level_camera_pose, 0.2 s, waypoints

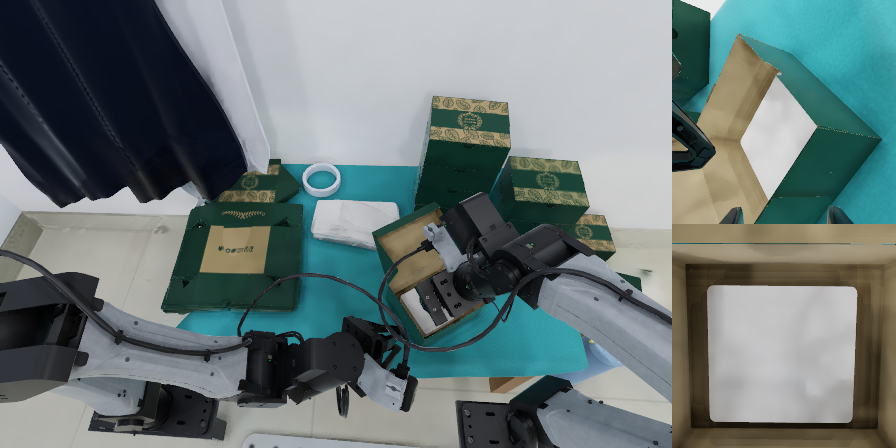R 166 620 269, -15 95 27, 88 1 47, 95. L 70 629 187, 77 49 41, -15 76 -63, 30. Camera 738, -3 84 55, 100 4 0
R541655317485595527588501547095 L518657297577549541485576437030

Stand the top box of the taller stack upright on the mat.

R542655318485595528588500547091 L517657298577549541485577438034
